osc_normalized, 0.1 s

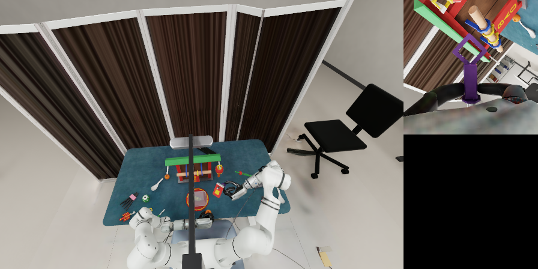R 319 -154 346, 71 69 -14, -60 50 -62, 15, tips 2 106 105, -9 119 135, -14 82 80, -29 82 69, -48 84 66. L 250 -48 61, 74 -28 -61, -36 -93 0, 39, tips -4 94 116, 13 126 139, 14 82 76, 29 81 63, 47 85 58. Camera -106 -20 1255, 69 -2 -73, -7 -100 -4

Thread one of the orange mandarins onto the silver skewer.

[0.005, 0.039, -0.006, 0.004, 0.005, 0.034, 1.00, 0.000, 0.000, 0.000, 0.000, 0.000, 0.000, 0.000, 0.000, 0.000, 0.000, 0.000, 0.000, 0.000, 0.000, 0.000, -0.005, 0.031, 0.011, -0.006, -0.004, -0.001, 1.00, 0.000, 0.000, 0.000, 0.000, 0.000, 0.000, 0.000, 0.000, 0.000, 0.000, 0.000, 0.000, 0.000, 0.000, 0.000]
